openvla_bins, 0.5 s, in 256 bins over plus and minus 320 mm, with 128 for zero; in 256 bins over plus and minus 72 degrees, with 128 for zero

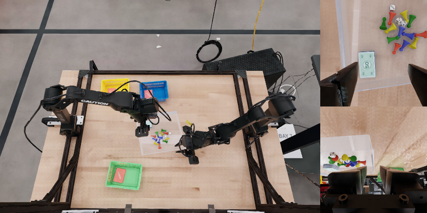R 85 206 986, -76 37 53, 13 89 -43, 24. L -61 77 977, 30 39 87, 4 91 -42, 55. Camera 1036, -1 -41 -91

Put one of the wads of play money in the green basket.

128 130 133 128 128 128 76 126 128 136 127 117 131 172
